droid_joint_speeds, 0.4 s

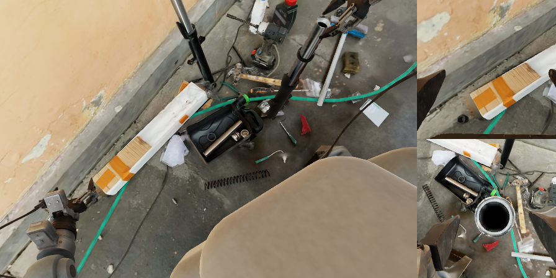R joints -53 -47 1 100 81 -17 -60, 377 -441 618, 30 30 -91, 72 -70 0, 73. L joints 105 -44 -56 -126 -47 36 6, 413 329 380, 77 -22 -60, -26 -97 2, 101. Camera 111 51 1205, 25 -15 -96, -51 -86 0

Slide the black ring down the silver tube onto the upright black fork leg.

[0.12, 0.00, -0.19, -0.02, -0.08, 0.12, -0.09, 0.00, 0.00, 0.00, 0.00, 0.00, 0.00, 0.00, 0.00, 0.00]
